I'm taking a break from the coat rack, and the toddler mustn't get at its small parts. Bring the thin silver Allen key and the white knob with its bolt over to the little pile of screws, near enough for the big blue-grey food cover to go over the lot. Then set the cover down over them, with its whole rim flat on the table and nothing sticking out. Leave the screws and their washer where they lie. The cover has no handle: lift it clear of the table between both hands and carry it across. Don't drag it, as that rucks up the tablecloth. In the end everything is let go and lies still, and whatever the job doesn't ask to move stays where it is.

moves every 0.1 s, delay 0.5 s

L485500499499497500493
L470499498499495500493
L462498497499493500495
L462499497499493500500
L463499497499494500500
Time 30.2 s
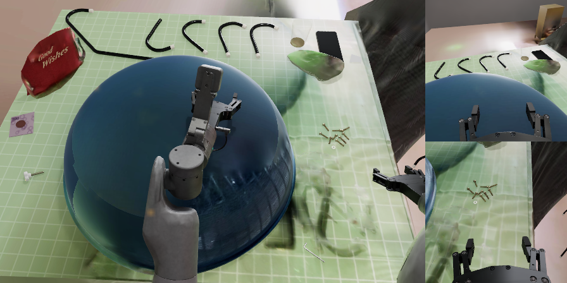C555 R606684359491558581600501510071e623676232 L503651391523525594597501476071e480678263

L463499497499494500500
L462499497499493500500
L463499497499493500500
L463498497499494500500e487497498
L463499497499494500500e486497499
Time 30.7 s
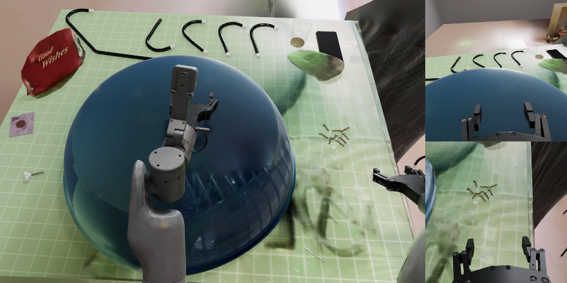C555 R606684359491558581600501510071e623676232 L487651389513527595599500486064e478678262

L460500497498493500500
L462501497498493500500
L462498498499493500500
L463498498499494500500
L463498498499494500500
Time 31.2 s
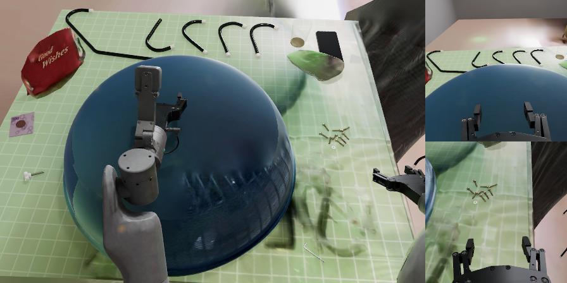C555 R606684359491558581600501510071e623676232 L468650387503528596600500497064e473677261

L462499497499493500500
L462498497499493500500
L462498497499493500500e485494502
L463498498499494499500e484493502
L462499497498494500500
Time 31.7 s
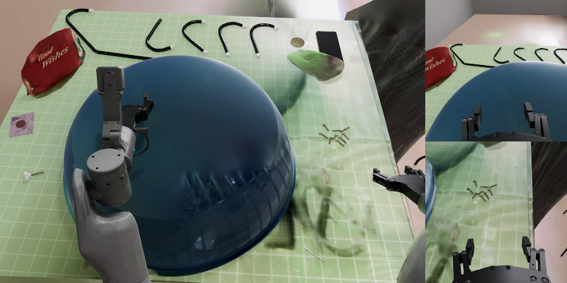C555 R606684359491558581600501510071e623676232 L450650386492531595600499509064e468676261

L462500497498493500500
L462501497498493500500
L462504497497493499500
L462505497497494499500
L464508497496494499500
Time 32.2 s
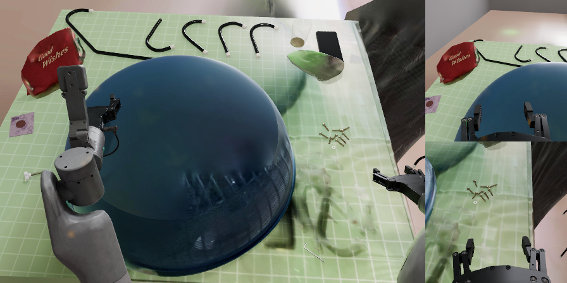C555 R606684359491558581600501510071e623676232 L431650384482533592598499520064e463673262

L464511496495494499500
L466513496495494499500e484491501
L466515496494494499500
L468520496493495498500
L471522497492496498500
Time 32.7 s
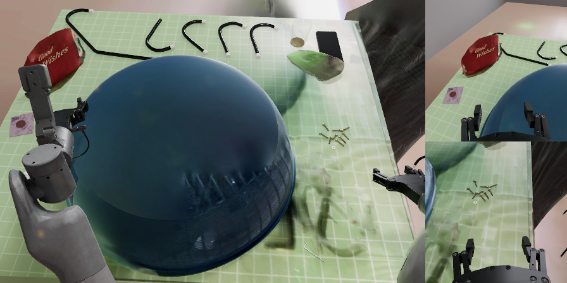C555 R606684359491558581600501510071e623676232 L413652382472539588595499530064e457670264

L473524497492496497500
L475525497492496497500
L479528497491497497500
L480530497490498497500
L482531497490498497500
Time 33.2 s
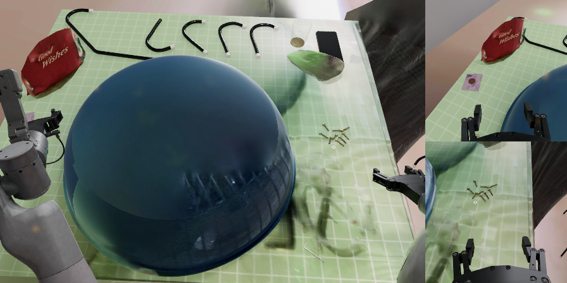C555 R606684359491558581600501510071e623676232 L397662380466549580592500539064e451666265

L484532496490498497500
L487533497490498496500e488486506
L488533497490498496500e488484507
L489530497491499497500
L492526498492500497500
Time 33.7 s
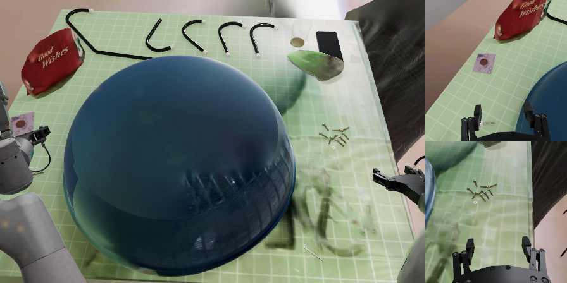C555 R606684359491558581600501510071e623676232 L386677378466564569590501544064e446661268

L493520499494500498500
L495510499497499499500
L497508499497499499500
L497510499497500499500
L497510500497500499500
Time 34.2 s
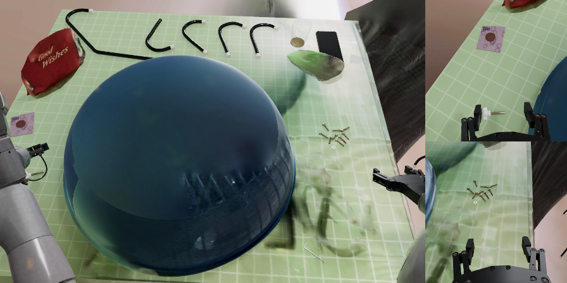C555 R606684359491558581600501510071e623676232 L382693376470576557589502545064e442655271

L496508499497500499500
L498506500
L497506499498499500500
L498507499497499499500
L499507500e496491504
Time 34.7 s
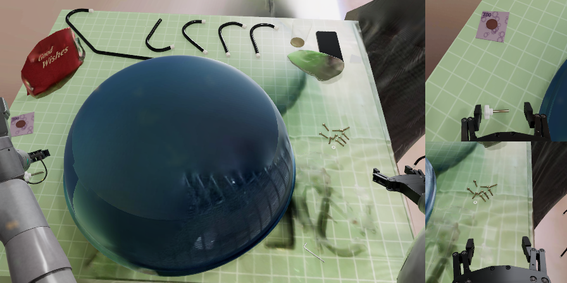C555 R606684359491558581600501510071e623676232 L380699375471580552589502546064e441652275

L498503500e495494501
L496500498
hold
hold
hold
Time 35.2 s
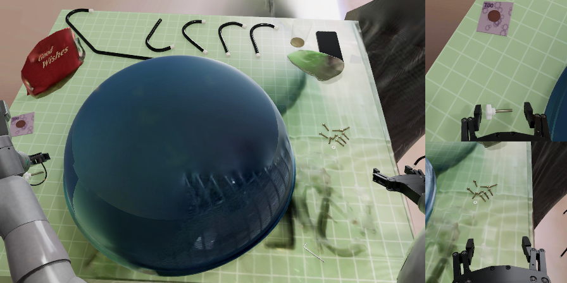C555 R606684359491558581600501510071e623676232 L380703376473583549589501546064e440650277

L499502500
L498505499500501500500
L499506498
L498505496
L498507496
L499505498
L499506498500501500500
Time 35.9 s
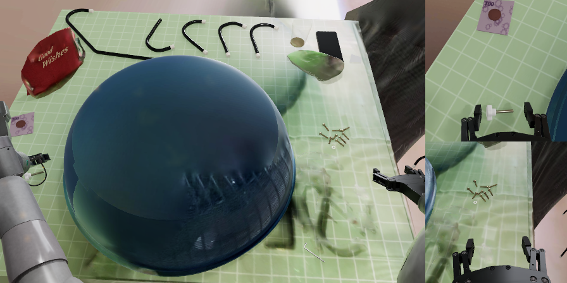C555 R606684359491558581600501510071e623676232 L379704375473583549589502545064e439649276

L499507498
L498507496
L499506497
L499508498
L500507498
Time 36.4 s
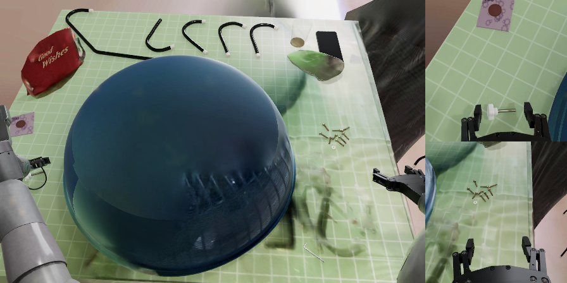C555 R606684359491558581600501510071e623676232 L379706375473582550590502545064e439649276

L501508499e497497499
L501508500e497497500
L498506497
L499504500
L500505500
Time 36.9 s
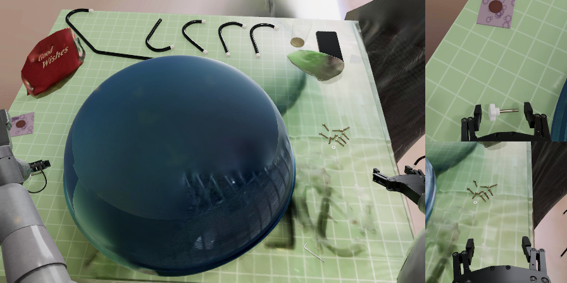C555 R606684359491558581600501510071e623676232 L378709373473583550590503544064e439649275

L501506500
L501506500
L501507500
L501507500
L502508499
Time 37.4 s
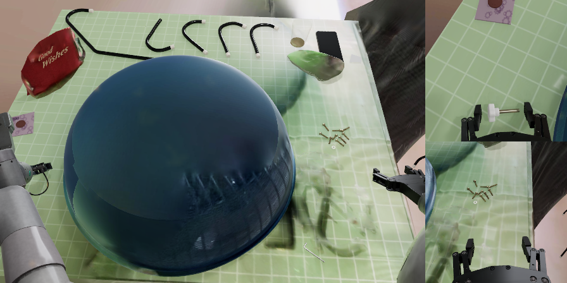C555 R606684359491558581600501510071e623676232 L378711373473583549590503544064e438649275

L500500500500500500500
L500500500
hold
hold
hold
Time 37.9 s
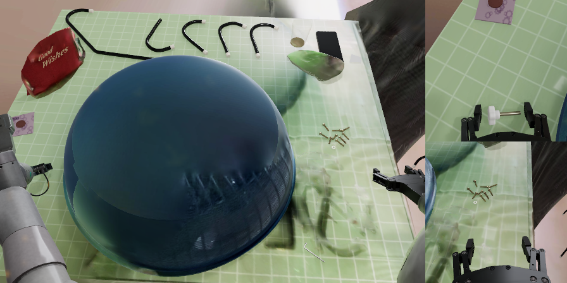C555 R606684359491558581600501510071e623676232 L377712374473582551590502544064e439649276

hold
L501501499500500500494
L503501497499500500494
L503502497
L502503498
L502503499
L502503499
L502503499
L502503499
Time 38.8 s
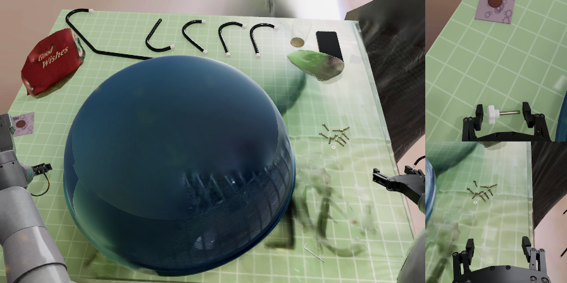C555 R606684359491558581600501510071e623676232 L378712374473582550590503544059e439649275

L502503499
L502503499
L502503499
L502503499
L502502499500500500494
L502502499500500500494
L501502499499500500489
L500502498499500500489
L499502498499500500489
L499502498499500500489
L499502498499500500494
L499502498499500500494
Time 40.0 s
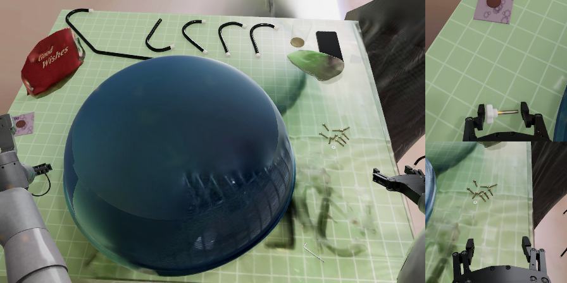C555 R606684359491558581600501510071e623676232 L378712374473582550590503544052e439650275

L499502498499500500494
L499502498499500500504
L499502498
L499502498
L499489497501500501500
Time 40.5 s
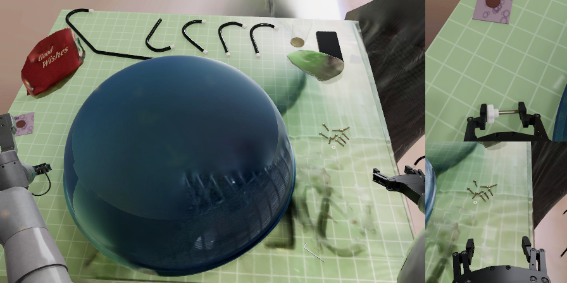C555 R606684359491558581600501510071e623676232 L379712374473582550590502544048e439650275

L499477497
L497466500503501501500
L497463502504501502500
L498477501503501501500
L499490501
L498496501
L498496502
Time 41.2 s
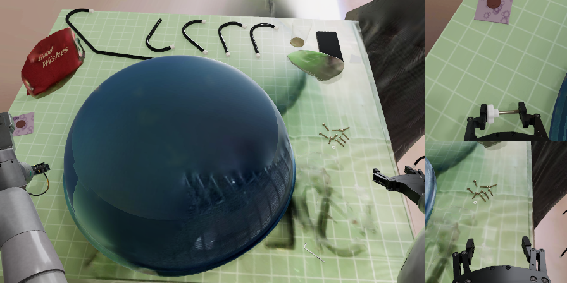C555 R606684359491558581600501510071e623676232 L379706373473582551590502544048e438650272

L499496502
L499495502
L499496502
L499497501
hold
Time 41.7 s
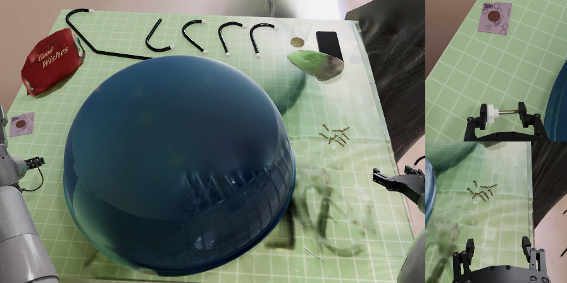C555 R606684359491558581600501510071e623676232 L378701373473581553590502543048e436649270

hold
hold
L505478501504501502500
L510457502508501503500
L514449502509502503500
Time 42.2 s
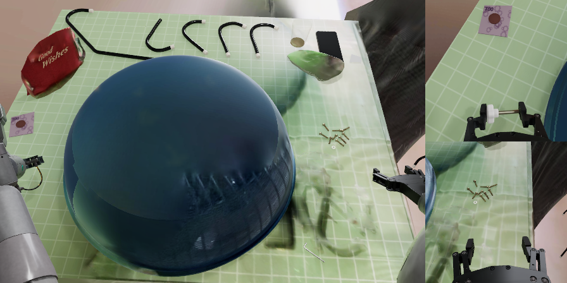C555 R606684359491558581600501510071e623676232 L378700373473580553590502543048e436650269

L517450502509502503500
L522453503508503503500
L527455503508504503500e500504490
L533459504507505502500e500504491
L535462502506505503500
L536471503505505502500
L533481502503505502500
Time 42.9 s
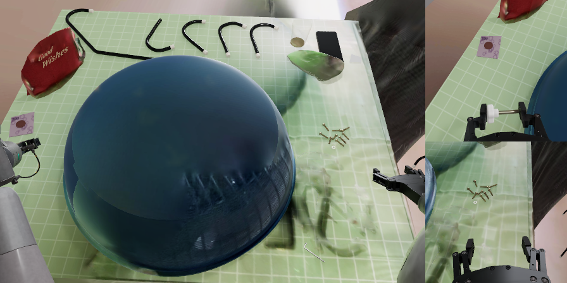C555 R606684359491558581600501510071e623676232 L386675375471570565592501540048e436652264

L530485502502505502500
L533488502501505501500e494494494
L535490502501506501500e494494496
L533492502500506502500
L535495502500505501500
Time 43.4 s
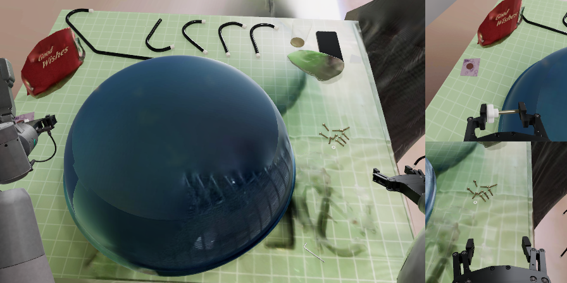C555 R606684359491558581600501510071e623676232 L403658377475561575595500532048e436653260

L537495503500505500500
L538497503500506500500e499497502
L537498502500506501500
L536500502499506501500
L538501503499506500500e500498506
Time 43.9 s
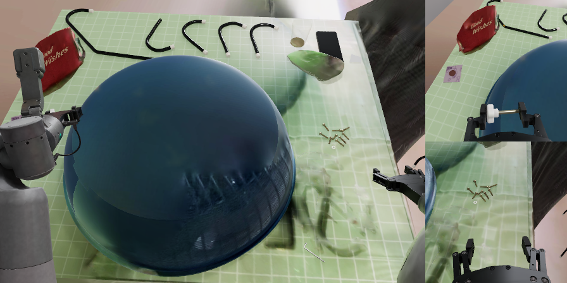C555 R606684359491558581600501510071e623676232 L420652379481559578597501524048e435652260

L537500503500506501500e498496506
L537500502499506501500
L537500502499506500500
L538499504500506500500e498493509
L538500503500506500500e494488508
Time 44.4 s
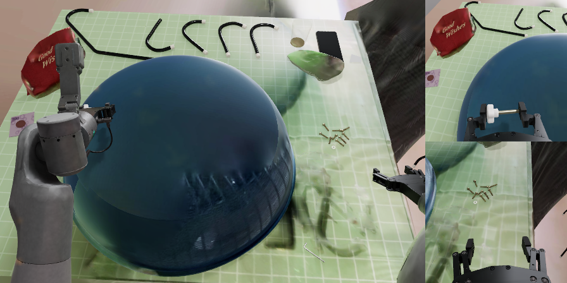C555 R606684359491558581600501510071e623676232 L439651380489560579599500514048e436652262

L535500502499505501500
L537500502499506501500
L540500503499506500500e500491514
L538500503499506500500e497487513
L534499502500506502500
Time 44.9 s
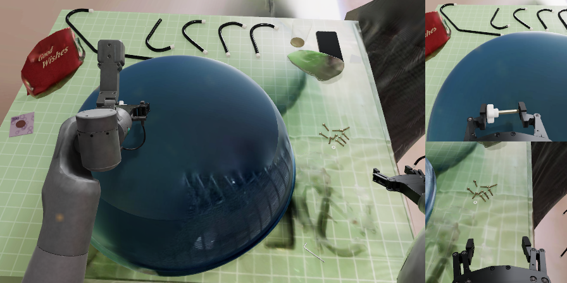C555 R606684359491558581600501510071e623676232 L457651382497561579600501503048e436651267

L537499502500506501500
L539501502499506500500e505493517
L539500503499506500500e502489517
L535499503500505501500
L537500503500506500500
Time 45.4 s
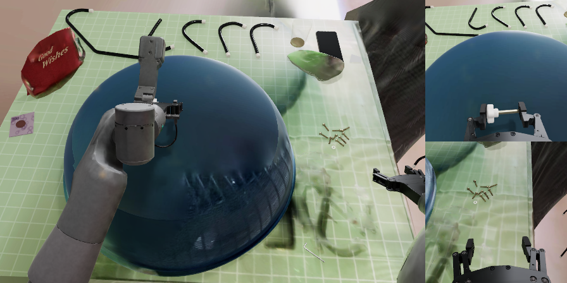C555 R606684359491558581600501510071e623676232 L475651384504562578600502494048e436647273

L538501502499506500500e508492519
L537500503499505500500e507488520
L535499503499505501500
L537500503499506500500
L538500503499506500500e512491519
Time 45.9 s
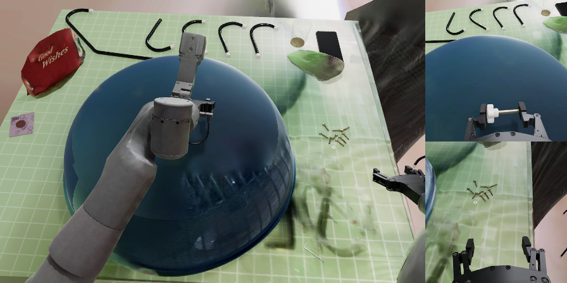C555 R606684359491558581600501510071e623676232 L494651385512563577599501484048e440645282

L537500503499506500500e510486519
L537499503500506501500
L538501502500506501500
L538501502499505500500e516490518
L537502502499505500500e514487518
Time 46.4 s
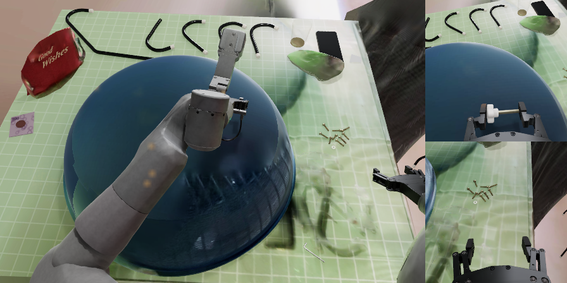C555 R606684359491558581600501510071e623676232 L513652387519564574597500474048e446643291

L536502503500506501500
L537504502499506501500
L537507502498505501500
L537508502499505501500e520491514
L536509502499506501500e518489513
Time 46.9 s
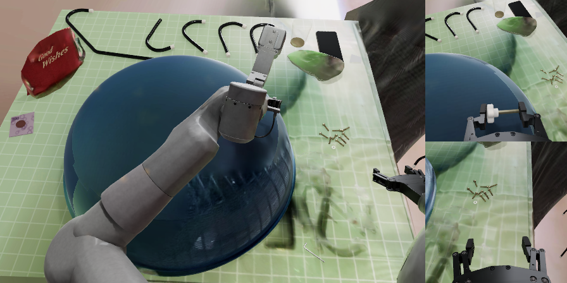C555 R606684359491558581600501510071e623676232 L531652388526565571594500465048e454639300

L533511503499505502500
L533515502498505502500
L533518501497505502500
L529521501497504502500
L527525501497504502500
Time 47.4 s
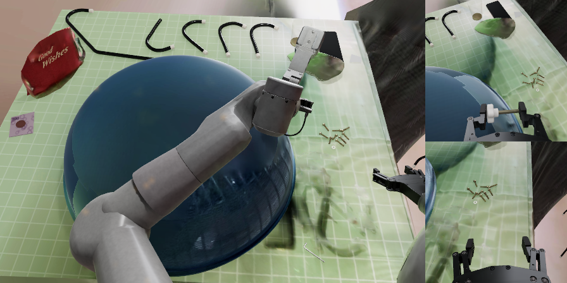C555 R606684359491558581600501510071e623676232 L550655390533567567590500456048e464636307

L525527501497504502500e519496506
L520531501497503503500e517497505
L515533501498502504500
L513535500497501503500
L511537499497501503500
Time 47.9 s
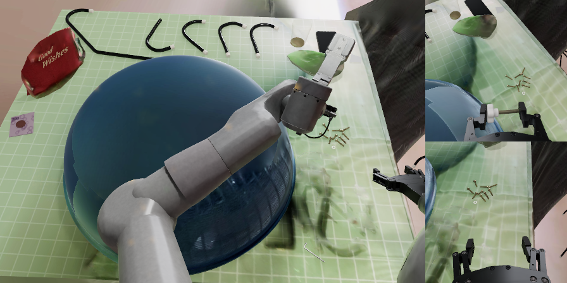C555 R606684359491558581600501510071e623676232 L565664391536571561586501449048e475635311

L509538499497501504500
L509538498496501504500
L509538499496501503500
L508538499497501503500
L506535499497501503500
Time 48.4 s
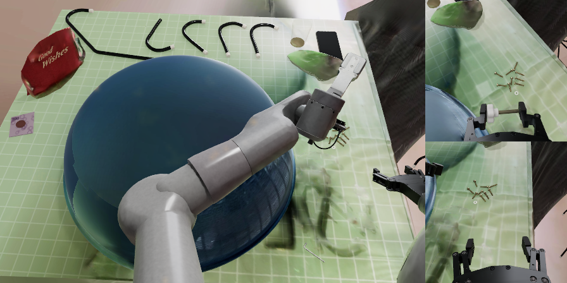C555 R606684359491558581600501510071e623676232 L573680392535575556584502446048e483636313

L505523498498500502500
L502519499
L502519499499500501500
L500520499
L501515499499500502500
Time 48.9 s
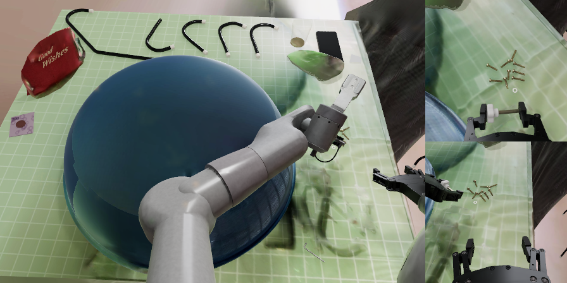C555 R606684359491558581600501510071e623676232 L577698392532580551583502444048e491638312

L501513499
L502511498
L500510499
L500510499499501501500
L501509499
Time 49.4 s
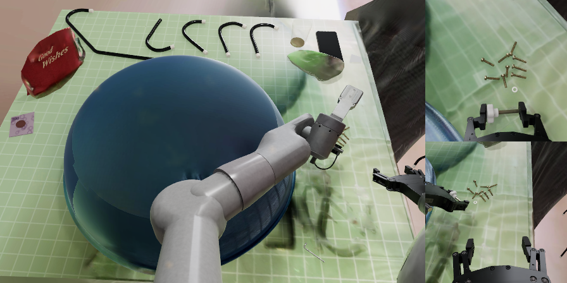C555 R606684359491558581600501510071e623676232 L577706392531581550583503444048e495639312

L501508499
L501505499
L500503499
hold
hold
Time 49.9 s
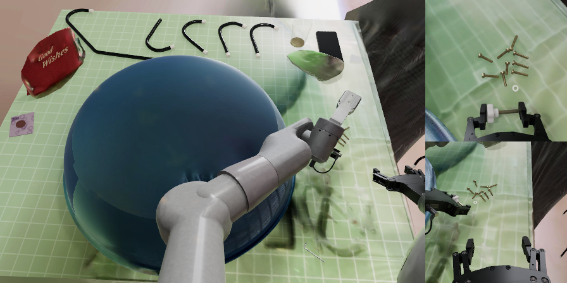C555 R606684359491558581600501510071e623676232 L578710392530582549583503444048e497640311

L500502499500500500515
L500503499500500500515
L499480499500500500511
L498457500501499499500
L497442504504499496500
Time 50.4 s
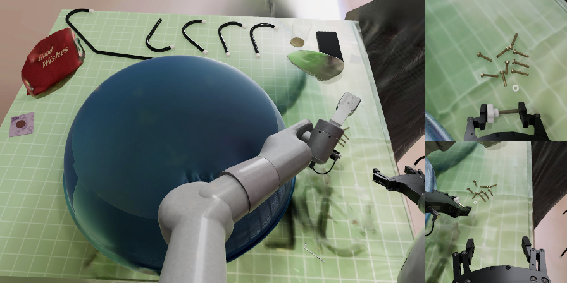C555 R606684359491558581600501510071e623676232 L578711392530582549583503444048e497640311

L494443502506499495500
L491444501506498495500
L492444500506498495500
L489444501506498494500
L485445500506497493500
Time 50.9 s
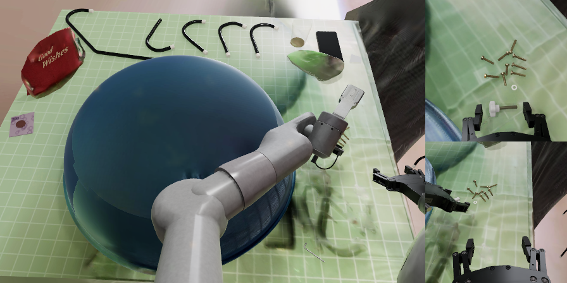C555 R606684359491558581600501510071e623676232 L577698391531581550583503445062e492638312

L474451500505495493500
L467456498504494492500
L464469498503493492500
L466479498502494493500
L467485497500494494500
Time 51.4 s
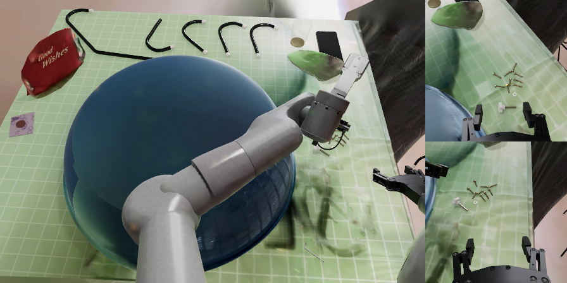C555 R606684359491558581600501510071e623676232 L571671391535572560586500449062e480636312

L465487497500493493500e476510485
L465489497500493493500e475511483
L465492496499494494500
L464492497500494494500
L462494497500493494500
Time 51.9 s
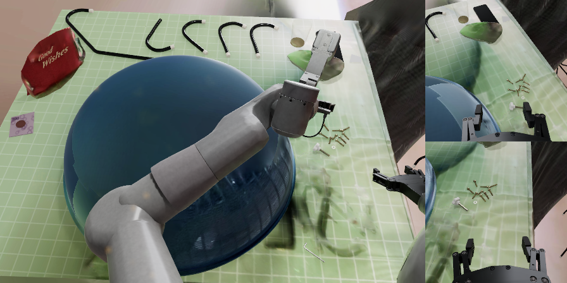C555 R606684359491558581600501510071e623676232 L555656390537564567591491458062e465637307

L463497496499493494500
L463498497499493494500
L463499497498493494500
L462499496498493494500
L463498496499493494500e480503476
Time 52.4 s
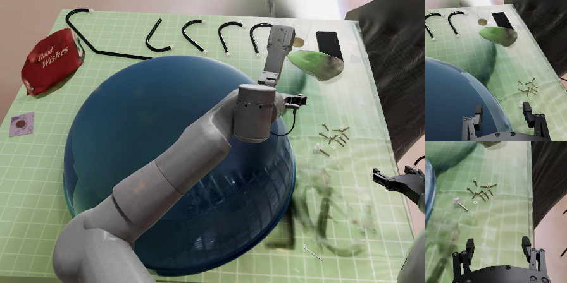C555 R606684359491558581600501510071e623676232 L537651388536560571593480469062e453639299

L462500496499493494500e481503475
L463500496498494494500
L462500497498494494500
L462499497499493494500
L462500496499493495500
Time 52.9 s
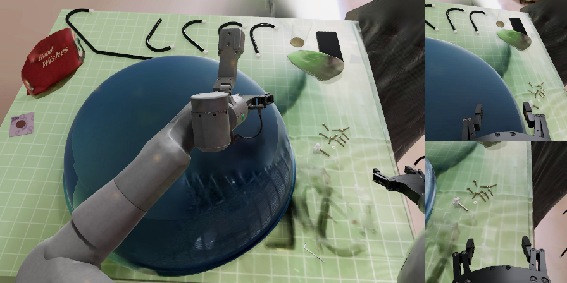C555 R606684359491558581600501510071e623676232 L518650386534558574593470481062e441639288

L463500496498493495500
L462500496498493494500
L462500496499493494500
L461500496499493495500
L462500496498493495500e488486476
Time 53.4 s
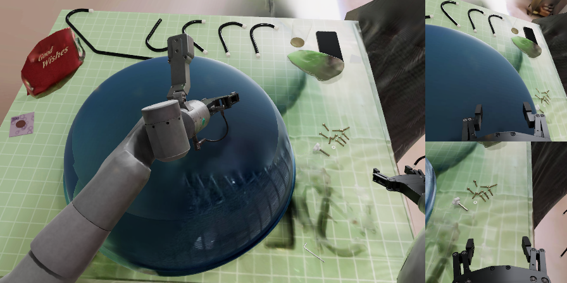C555 R606684359491558581600501510071e623676232 L500649384532556577591459492062e432637275

L462501497498493495500e490485478
L462501497498493494500
L460501496498493495500
L460501496498493495500
L461502496498493495500
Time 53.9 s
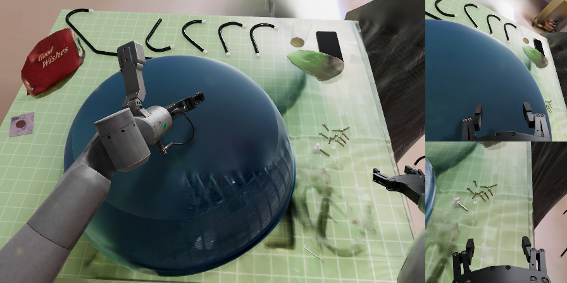C555 R606684359491558581600501510071e623676232 L482648382529554579586449504062e424628262

L460502496498493496500
L460502496498493496500
L460503496497492496500
L460503496497492496500
L461501496498493495500
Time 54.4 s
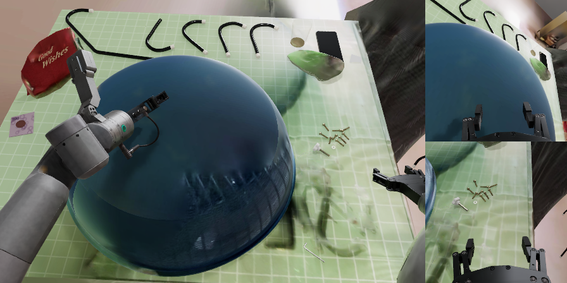C555 R606684359491558581600501510071e623676232 L464648380527552581578439514062e420614252

L463498497499493494500
L463496499500493493500
L461495499500493492500
L459499499500492491500
L457502499499491490500e500531493
